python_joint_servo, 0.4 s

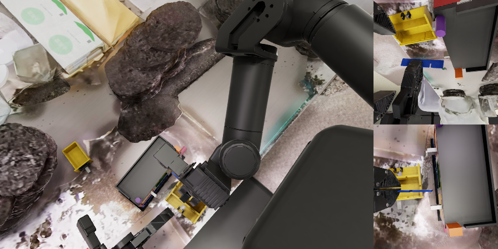R joints -83 -18 131 -129 -146 -34 -61, 228 9 132, 15 8 -99, 4 -100 -8, 3. L joints -33 72 -74 -110 109 39 -17, 218 105 172, -5 -88 -48, -7 -47 88, 90. Camera 178 68 946, 22 -23 -95, -72 -69 0
right.servo_j([-1.449, -0.307, 2.280, -2.253, -2.552, -0.598, -1.065])
right.gripper.move(0.003)
left.servo_j([-0.568, 1.255, -1.286, -1.915, 1.908, 0.685, -0.305])
left.gripper.move(0.090)

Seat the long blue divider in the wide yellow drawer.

right.servo_j([-1.365, -0.264, 2.232, -2.096, -2.609, -0.426, -1.070])
right.gripper.move(0.000)
left.servo_j([-0.516, 1.287, -1.332, -1.896, 1.979, 0.680, -0.242])
left.gripper.move(0.108)
